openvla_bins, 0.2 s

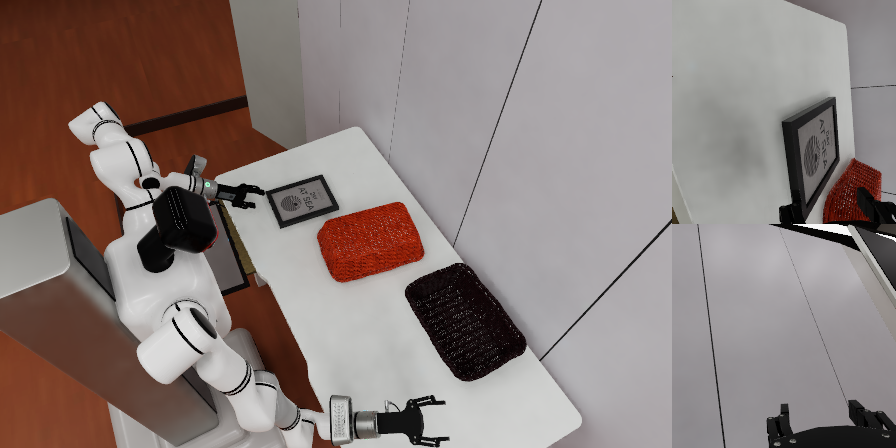R 217 408 1033, 91 -19 -36, 4 92 -39, 62. L -253 -80 1566, 82 15 55, 52 -59 -62, 59. Camera 1305, 0 -58 -81

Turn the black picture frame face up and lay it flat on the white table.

128 128 128 128 128 128 255 127 128 128 128 128 128 248
